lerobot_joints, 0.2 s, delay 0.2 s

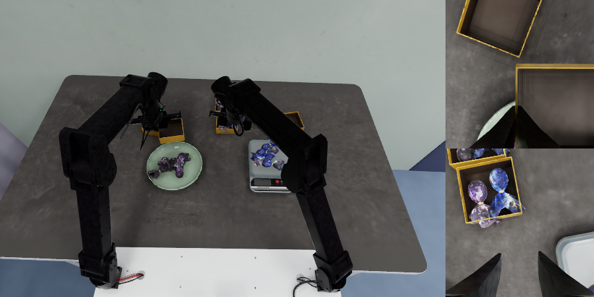R joints 35 133 132 -69 16 43, 464 -53 120, 36 -6 -93, -20 -98 -2, 32. L joints -12 119 109 -66 -5 -24, 450 215 108, 19 5 -98, 19 -98 -1, 2. Camera -105 -11 827, 55 0 -83, 1 -100 0
{"right_j1.pos": 34.8, "right_j2.pos": 133.5, "right_j3.pos": 131.6, "right_j4.pos": -69.2, "right_j5.pos": 16.1, "right_j6.pos": 43.1, "right_grip.pos": 36, "left_j1.pos": -12.1, "left_j2.pos": 119.5, "left_j3.pos": 109.1, "left_j4.pos": -66.3, "left_j5.pos": -5.2, "left_j6.pos": -23.6, "left_grip.pos": 2}

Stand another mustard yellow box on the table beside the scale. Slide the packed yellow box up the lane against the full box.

{"right_j1.pos": 32.7, "right_j2.pos": 132.9, "right_j3.pos": 131.7, "right_j4.pos": -73.2, "right_j5.pos": 13.5, "right_j6.pos": 48.2, "right_grip.pos": 35, "left_j1.pos": -18.7, "left_j2.pos": 112.5, "left_j3.pos": 99.1, "left_j4.pos": -62.6, "left_j5.pos": -6.5, "left_j6.pos": -27.8, "left_grip.pos": 0}
